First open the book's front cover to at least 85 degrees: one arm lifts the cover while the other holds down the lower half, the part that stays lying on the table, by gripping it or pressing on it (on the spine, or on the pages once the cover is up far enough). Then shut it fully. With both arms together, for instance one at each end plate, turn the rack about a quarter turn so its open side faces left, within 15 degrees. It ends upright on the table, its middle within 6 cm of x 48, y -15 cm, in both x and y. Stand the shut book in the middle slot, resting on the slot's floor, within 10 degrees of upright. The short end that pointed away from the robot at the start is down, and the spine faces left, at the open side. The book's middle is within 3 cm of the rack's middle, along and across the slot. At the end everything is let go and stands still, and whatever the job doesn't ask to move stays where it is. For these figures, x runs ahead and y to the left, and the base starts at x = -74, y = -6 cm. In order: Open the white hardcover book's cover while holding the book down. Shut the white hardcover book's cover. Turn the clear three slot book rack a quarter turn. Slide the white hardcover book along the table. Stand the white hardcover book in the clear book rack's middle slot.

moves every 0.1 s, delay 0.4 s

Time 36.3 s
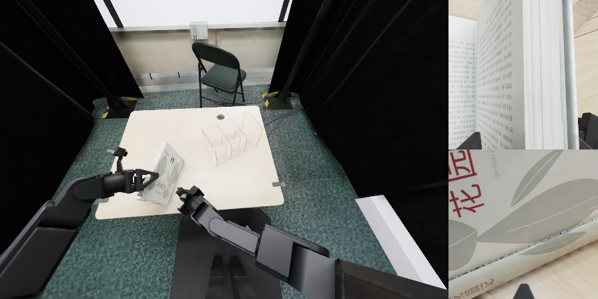C561 R447644280427533560564501577000e553608230 L429619286559569542579442483048e386574191

L477530508498499491500
L482531507498499491500
Re500499506 L487526506498498492500
Re500499506 L492522507499498493500
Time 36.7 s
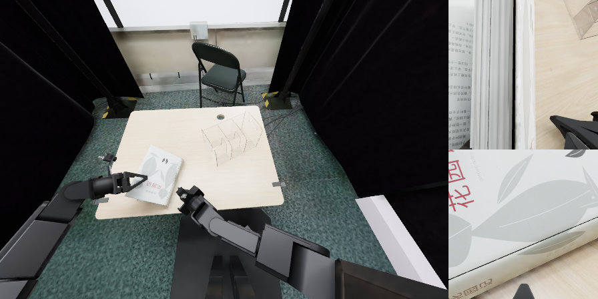C561 R447644280427533560564500577000e553608230 L417630287569560540570430486048e384574195

L492511506500499495500
L488504508501499497500
L477494510
L470489513
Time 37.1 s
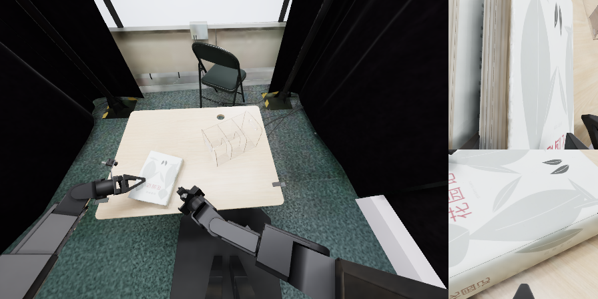C561 R448645281427533560564501577000e553608231 L411641288574555539563423489048e384578203

L476489512
L487492508
L499494504
L501495504
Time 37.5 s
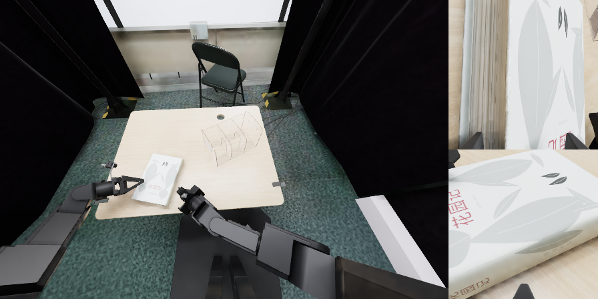C561 R448645281427533560564500577000e554608232 L406643288577551539558419490048e385579207

L501494504
L501494504
L500495504
L501496503
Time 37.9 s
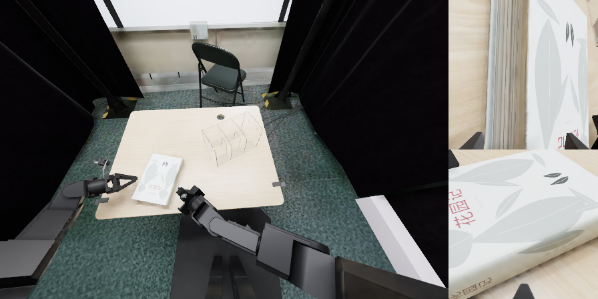C561 R447645280427533560564500577000e554608232 L401642290576552539560421490048e383578210

L500497503
L500497503
L500497503
L501498501
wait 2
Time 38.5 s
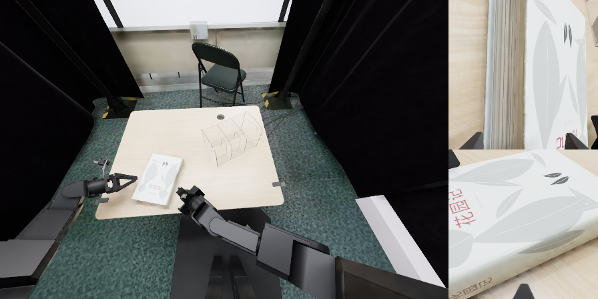C561 R447645280427533560564500577000e554608232 L401642290576552539560420489048e383578210

hold
hold
R501484496500491501500 L499490499499499501500
R502468491501482502500 L498478499
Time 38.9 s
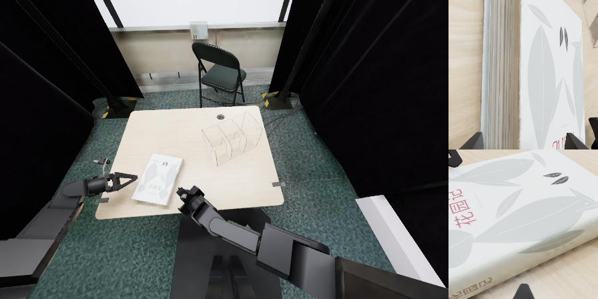C561 R447645280427533560564500577000e555608233 L402641291576551540560420489048e382577209

R511447495505476504514 L499463497501500504500
R514438497505472505505 L495459494500498506500
R531440504505472502506 L509457495501499507500
R546448511505473498500 L520458498501498507500
R561463520506478494508 L535468498502499508500
R566472525506482491506e557454535 L542476498502498509500
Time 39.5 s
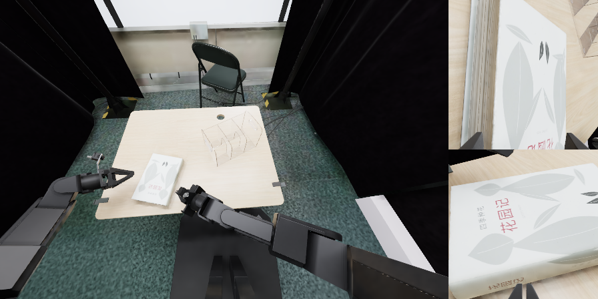C561 R450631274410532531533503594007e568603244 L401630292573554542563422492048e379572204

R567476524504483490509e551452528 L548483498501497508500
R567476527504484491507 L552486498502497507500
R568477530506483491509 L553488498502497506500
R568479530505483490507 L554489497501497506500
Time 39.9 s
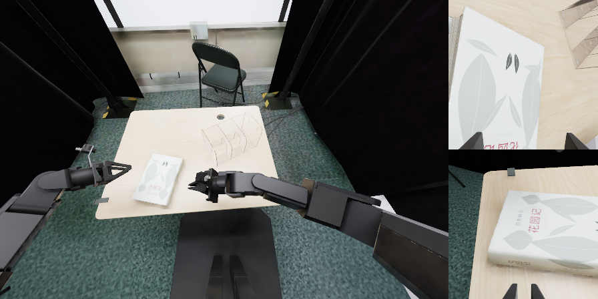C561 R468618276407537500500500600009e587590261 L408619294563562547571430497048e378567197

R565484534507482487510 L554487500501497506500
R564488540510480486507 L554483506503497506500
R551492550515477485508 L554481507504497505500
R540496558519475484506 L555484505503497504500
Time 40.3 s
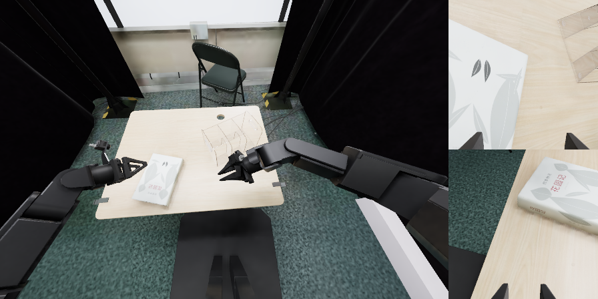C561 R495608283416549476471498596020e604570273 L423615294549570552580440504048e382571194

R519495559520475488507 L555485504502497505500
R500490556521474493500 L555485505502497505500
R500490549522471491505e465423547 L556485504502498504500e541534543
R513497549525469483500e463422540 L555488503501498504500e547532544
